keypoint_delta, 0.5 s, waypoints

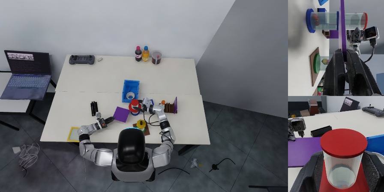R -36 990 472, -94 15 31, 32 2 95, 47. L -185 1038 387, 86 3 51, 2 -100 2, 5. Camera 1129, 2 88 48, 100 -2 0

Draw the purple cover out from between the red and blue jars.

R499499500514500541486498458 L488500494500502500500493500
